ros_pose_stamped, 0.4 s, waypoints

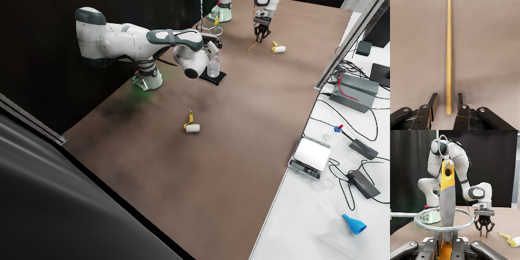R 343 -243 294, -18 98 -1, 98 18 -1, 17. L 445 316 14, -3 -24 -97, -99 12 0, 31. Camera 844 -1138 868, -35 42 -84, 83 56 -6
right_pose: {position: {x: 0.3435, y: -0.2428, z: 0.2935}, orientation: {x: -0.456, y: -0.544, z: -0.448, w: 0.544}}
right_gripper: {position: 0.0174}
left_pose: {position: {x: 0.4447, y: 0.3156, z: 0.0136}, orientation: {x: 0.659, y: -0.742, z: 0.082, w: 0.093}}
left_gripper: {position: 0.0314}

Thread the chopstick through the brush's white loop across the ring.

right_pose: {position: {x: 0.3435, y: -0.2429, z: 0.2936}, orientation: {x: -0.455, y: -0.544, z: -0.449, w: 0.544}}
right_gripper: {position: 0.0002}
left_pose: {position: {x: 0.4431, y: 0.3171, z: 0.0150}, orientation: {x: 0.659, y: -0.742, z: 0.079, w: 0.091}}
left_gripper: {position: 0.0004}
